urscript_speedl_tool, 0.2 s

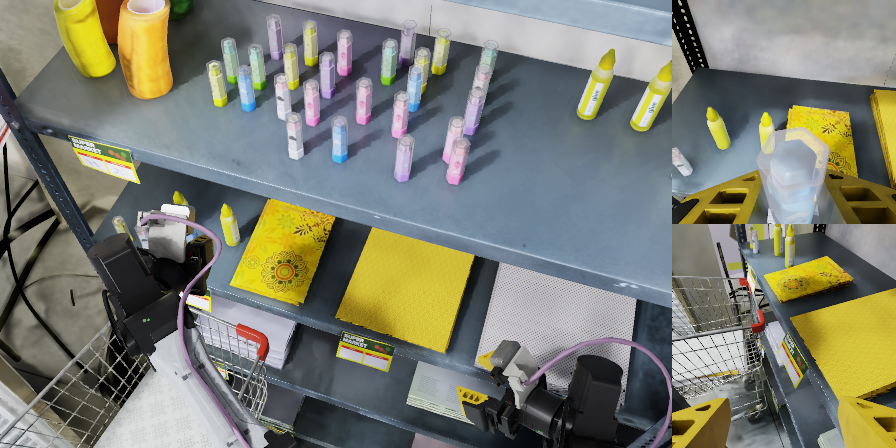R 205 933 377, -73 35 59, 63 0 77, 55. L -217 845 560, 22 39 89, 98 -6 -21, 23. Camera 1124, 0 82 57, 100 0 0

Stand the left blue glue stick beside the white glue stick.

speedl(in_tool([0.000, 0.000, 0.000, 0.00, 0.00, 0.00]), a=5) # right
rq_move(104) # right
speedl(in_tool([-0.148, -0.064, 0.097, 0.23, -0.01, -0.07]), a=5) # left
rq_move(221) # left
